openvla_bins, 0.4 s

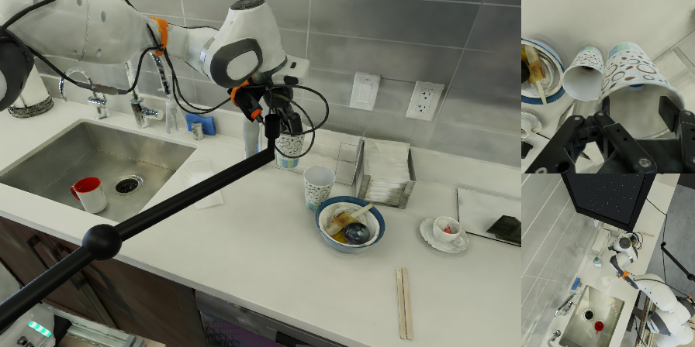R 80 -108 883, 31 64 70, -40 -59 71, 55. Camera 722, -1 -76 -65

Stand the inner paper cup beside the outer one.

111 153 159 128 128 128 169
